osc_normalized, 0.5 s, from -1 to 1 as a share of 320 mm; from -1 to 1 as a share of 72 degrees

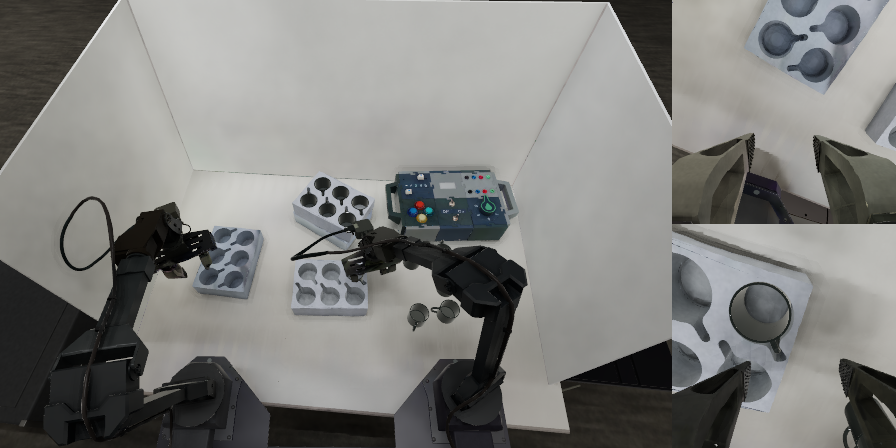R 309 -97 93, 1 4 -100, 27 -96 -3, 67. L 263 323 242, 1 -1 -100, 39 -92 1, 46. Camera -104 -24 1030, 53 2 -85, 0 -100 -2

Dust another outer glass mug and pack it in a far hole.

[-0.222, -0.322, -0.014, -0.007, 0.001, -0.315, -0.99, 0.000, 0.000, 0.000, 0.000, 0.000, 0.000, -0.36]
